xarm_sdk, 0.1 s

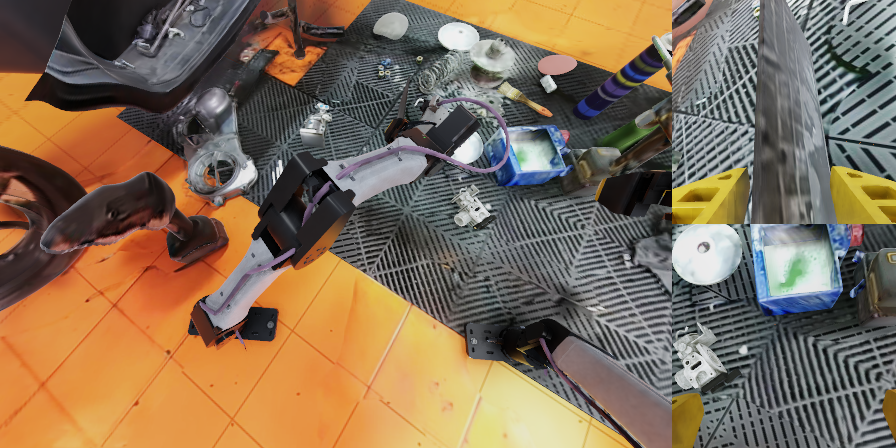R 269 -399 236, 60 3 -80, 3 -100 -1, 93. L 485 -65 89, 83 14 -54, -15 -87 -47, 41. Camera 75 63 574, 30 5 -95, 7 -100 -3
right.set_servo_cartesian([269.3, -398.8, 235.7, -179.3, -37.2, 1.4])
right.set_gripper_position(839)
left.set_servo_cartesian([485.3, -65.2, 88.9, -139.4, -44.4, -41.0])
left.set_gripper_position(373)

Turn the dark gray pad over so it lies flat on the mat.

right.set_servo_cartesian([269.4, -398.8, 235.5, -179.2, -37.1, 1.4])
right.set_gripper_position(844)
left.set_servo_cartesian([479.6, -77.9, 95.3, -152.7, -47.9, -30.9])
left.set_gripper_position(112)
